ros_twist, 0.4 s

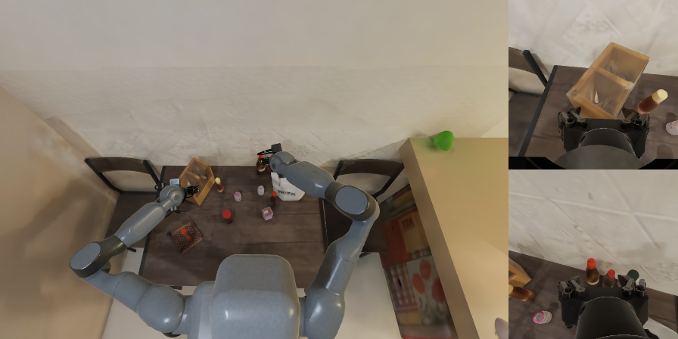R 712 -85 282, 56 18 -81, 30 -95 0, 80. L 572 345 194, 55 6 -83, 12 -99 0, 89. Camera 34 -47 1394, 48 3 -88, 2 -100 -2

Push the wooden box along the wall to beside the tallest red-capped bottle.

right_twist: {linear: {x: 0.000, y: 0.000, z: 0.000}, angular: {x: 0.00, y: 0.00, z: 0.00}}
right_gripper: {position: 0.080}
left_twist: {linear: {x: 0.060, y: 0.056, z: 0.000}, angular: {x: 0.00, y: 0.00, z: -0.50}}
left_gripper: {position: 0.089}
